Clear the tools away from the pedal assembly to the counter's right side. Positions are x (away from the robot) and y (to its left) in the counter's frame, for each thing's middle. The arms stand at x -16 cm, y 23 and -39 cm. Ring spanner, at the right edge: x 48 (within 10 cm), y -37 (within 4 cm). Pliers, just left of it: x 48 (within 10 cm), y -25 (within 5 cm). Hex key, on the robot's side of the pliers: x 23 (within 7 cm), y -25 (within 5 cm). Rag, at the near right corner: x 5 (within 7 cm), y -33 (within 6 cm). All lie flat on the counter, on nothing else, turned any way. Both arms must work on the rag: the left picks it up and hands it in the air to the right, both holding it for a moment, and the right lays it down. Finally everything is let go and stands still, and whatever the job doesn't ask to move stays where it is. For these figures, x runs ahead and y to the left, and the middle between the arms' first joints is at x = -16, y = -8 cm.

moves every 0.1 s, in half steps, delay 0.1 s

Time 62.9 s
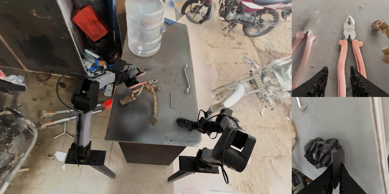C558 R574725340444577532572564472010 L488719419563570533545502411036

R500496500500500500526 L506520498498494501500
R500496500500500500520 L506532498498494501500
L506544495496494501500
R509480488 L502548496496494501500
R520464480 L499546498497494500500
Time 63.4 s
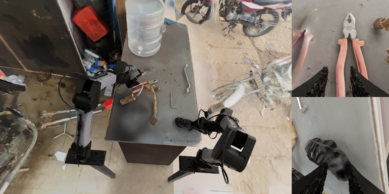C558 R574725340445577533572563473034 L489723419562570534545503411036

R530446473 L497542500
R531432468 L498540501
R514436465502482499500 L500540503
R497446465505468496500 L500542500
R481452467508456491530 L499534498
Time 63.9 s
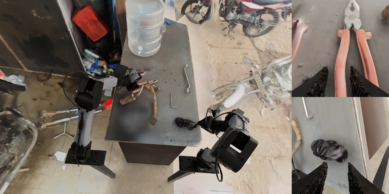C558 R582717339447576536574563476034 L489729420562570536546504411036

R480454473512452489530 L494534492493498500500
R478456477513452488516 L493526488491498502500
R477458479515450487500 L492518486490498503500
R475460479515450487500 L491520484490498503464
R473460480515448487500 L491520484490498503464
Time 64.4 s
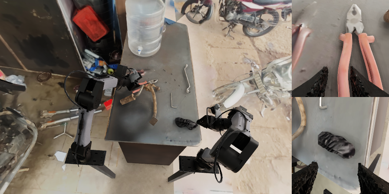C558 R581711339444577532582558504064 L490729421563568537546506411026

R473460480517450485500 L489520485490498503485
R473460480517448485500 L489520485490498503486
R473462480515450484500 L489520485490498503486
R474462482515450484500 L489518485490498503486
R474462482515450484500 L489520485490498503490
